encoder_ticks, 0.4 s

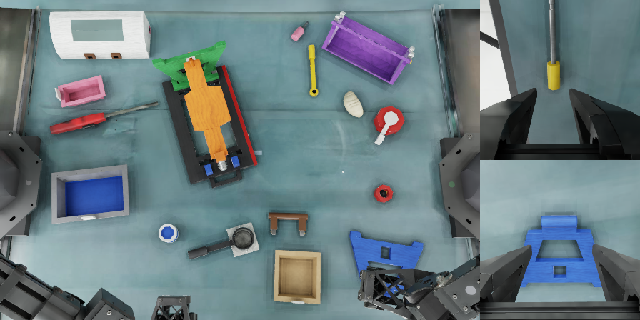R joints 40 -2 41 2 51 -43, -185 -249 63, -2 1 -100, 17 99 0, 57. L joints -37 24 3 3 58 142, -266 90 56, 0 -8 -100, 100 1 0, 31. Camera -155 2 783, 26 0 -97, 1 -100 0
2502,2020,2511,2073,2627,1557,57,1629,2325,2080,2079,2707,3659,31

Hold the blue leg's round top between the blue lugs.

2507,2024,2501,2078,2633,1557,57,1629,2325,2080,2079,2707,3659,32
